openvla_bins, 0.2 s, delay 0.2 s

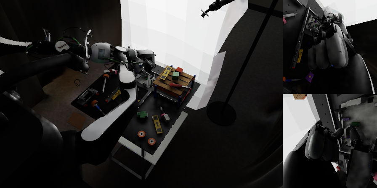R 27 -115 1212, 0 64 77, -66 58 -48, 16, tips 37 91 68, 37 50 73, 23 74 6, 39 72 -7, 54 70 -19. L -189 -192 1112, 2 34 94, 100 6 -4, 95, tips 29 -133 76, 32 -13 81, 19 -74 13, 34 -73 -1, 48 -73 -14. Camera 899, 0 -64 -77

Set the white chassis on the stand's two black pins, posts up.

128 128 128 126 127 127 0 128 123 126 128 133 126 128 128 128 128 128 128 128 128 128 128 128 128 128 128 128 255 128 128 128 128 128 128 128 128 128 128 128 128 128 128 128
